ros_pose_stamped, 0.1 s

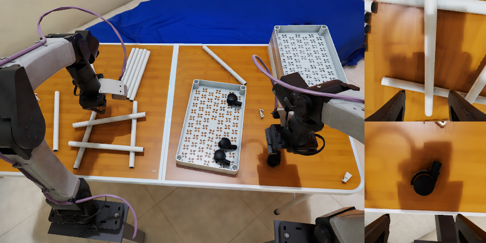R 209 -213 103, -1 0 -100, 10 -99 0, 62. L 310 334 105, -1 1 -100, -96 -26 1, 41. Camera -78 0 731, 49 10 -87, 11 -99 -5
right_pose: {position: {x: 0.2091, y: -0.2133, z: 0.1032}, orientation: {x: 0.999, y: 0.050, z: -0.003, w: 0.001}}
right_gripper: {position: 0.0617}
left_pose: {position: {x: 0.3099, y: 0.3343, z: 0.1052}, orientation: {x: -0.795, y: 0.607, z: 0.006, w: 0.001}}
left_gripper: {position: 0.0405}

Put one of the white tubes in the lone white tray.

right_pose: {position: {x: 0.2091, y: -0.2133, z: 0.1032}, orientation: {x: 0.999, y: 0.050, z: -0.002, w: 0.000}}
right_gripper: {position: 0.0623}
left_pose: {position: {x: 0.3046, y: 0.3357, z: 0.1065}, orientation: {x: -0.798, y: 0.603, z: 0.010, w: -0.003}}
left_gripper: {position: 0.0399}
